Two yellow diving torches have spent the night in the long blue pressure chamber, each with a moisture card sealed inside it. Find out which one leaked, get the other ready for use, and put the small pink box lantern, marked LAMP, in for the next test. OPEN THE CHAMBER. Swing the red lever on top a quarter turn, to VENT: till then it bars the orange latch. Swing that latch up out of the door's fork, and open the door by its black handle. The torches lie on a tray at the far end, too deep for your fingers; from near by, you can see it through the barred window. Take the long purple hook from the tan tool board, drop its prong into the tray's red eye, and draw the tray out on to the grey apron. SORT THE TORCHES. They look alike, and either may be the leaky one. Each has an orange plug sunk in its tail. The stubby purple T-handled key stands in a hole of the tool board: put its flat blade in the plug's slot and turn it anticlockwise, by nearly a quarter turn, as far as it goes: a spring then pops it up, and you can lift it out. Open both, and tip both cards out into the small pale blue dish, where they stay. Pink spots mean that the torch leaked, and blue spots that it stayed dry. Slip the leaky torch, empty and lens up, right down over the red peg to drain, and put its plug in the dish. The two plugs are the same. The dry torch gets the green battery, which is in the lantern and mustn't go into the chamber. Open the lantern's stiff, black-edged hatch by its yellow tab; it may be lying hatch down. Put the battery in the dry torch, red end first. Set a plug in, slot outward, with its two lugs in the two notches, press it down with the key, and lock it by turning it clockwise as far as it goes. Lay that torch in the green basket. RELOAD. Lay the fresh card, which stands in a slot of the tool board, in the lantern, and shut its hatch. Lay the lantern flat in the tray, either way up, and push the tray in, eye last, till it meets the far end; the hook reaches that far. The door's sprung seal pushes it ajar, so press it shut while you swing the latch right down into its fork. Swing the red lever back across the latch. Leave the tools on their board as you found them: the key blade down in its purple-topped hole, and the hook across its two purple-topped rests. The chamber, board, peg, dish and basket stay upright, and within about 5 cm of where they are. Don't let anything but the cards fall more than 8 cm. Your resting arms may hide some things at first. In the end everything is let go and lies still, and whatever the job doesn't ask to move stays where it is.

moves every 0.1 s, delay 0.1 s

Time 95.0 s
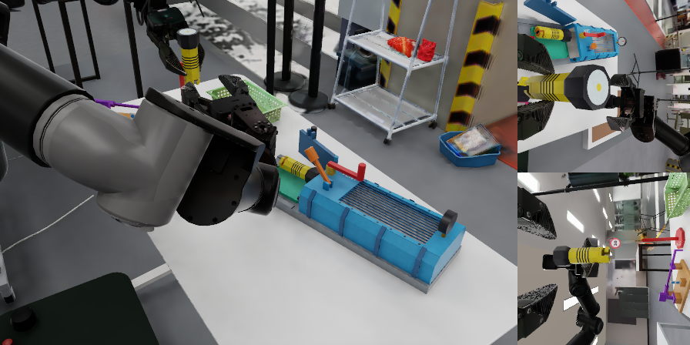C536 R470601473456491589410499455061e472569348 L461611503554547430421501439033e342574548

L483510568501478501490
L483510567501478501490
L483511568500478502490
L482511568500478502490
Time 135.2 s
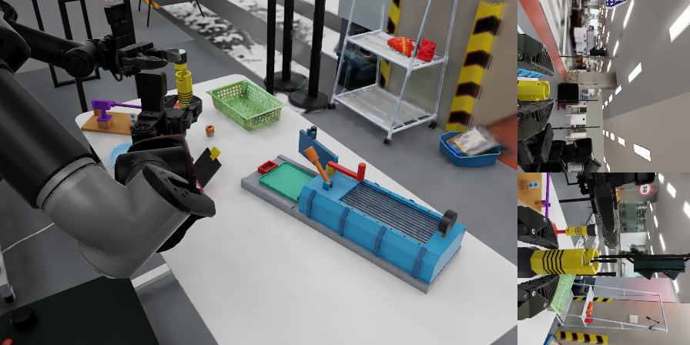C536 R457626499514511598599497486034e463592353 L451608505571483432431499428033e327592536

R517492488481487475490 L511544534522497525500
R517490486478483470490 L513547535523497526500
R516487489484487475490 L514547534524498526500
R511489493489491483490 L516546535524497526500
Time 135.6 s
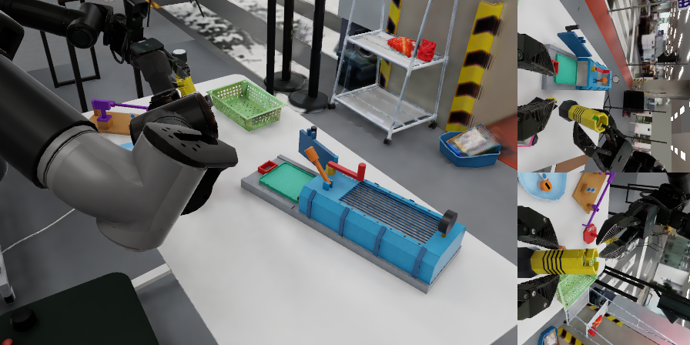C536 R463626493503536593592463511034e470578350 L455630519571532437435496424033e330581543

R503496497494495492490 L517543535523497525500
R502496500 L518542533522497525500
L519542532522498525500
R498501499e498504499 L519541530521498525500
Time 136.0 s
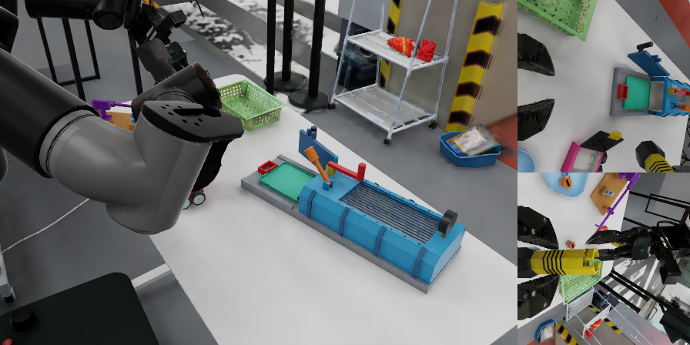C536 R465624492502542591587454519034e472573350 L460655537547580463441498420033e348583545

R498501499e498505499 L515530521516498518500
L511519513510499511500
L505509508505500505500
L503502502
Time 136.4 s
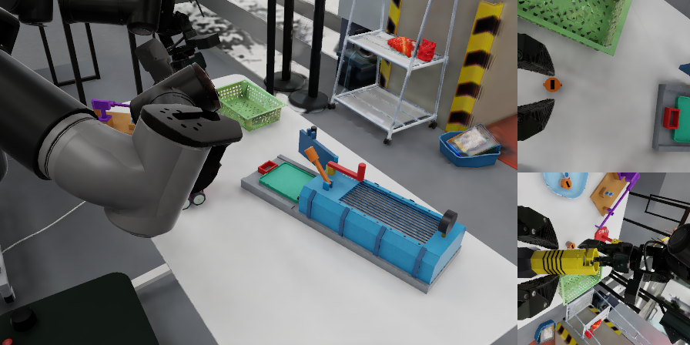C536 R464624492502543590587454520034e472574350 L464665543531593478442500418033e365584543

hold
hold
hold
hold
